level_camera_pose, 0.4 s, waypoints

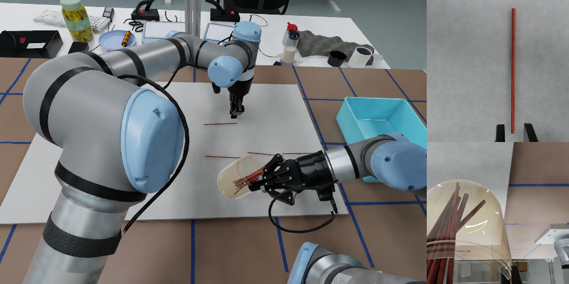R 138 543 293, -86 50 -6, 6 -1 -100, 4. L 118 645 639, 0 100 1, -11 -1 99, 18. Camera 711, 6 79 62, 100 -7 0
R535636323414550494506499400004 L529661410500600501489499599018

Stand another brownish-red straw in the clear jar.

R568636333416554495505499400000 L530662410500600500489500599018
